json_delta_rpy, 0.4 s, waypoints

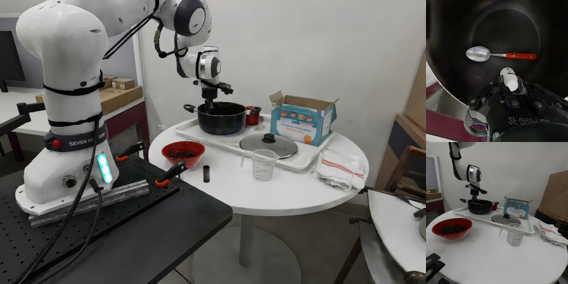R 683 225 55, -3 1 -100, -60 -80 1, 38. Camera -217 -611 482, 68 61 -40, 67 -74 0

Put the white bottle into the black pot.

{"arm": {"position": {"x": 7.7, "y": 1.7, "z": -5.1}, "rotation": {"roll": -0.9, "pitch": -1.4, "yaw": -0.5}, "grip": 0.00}}
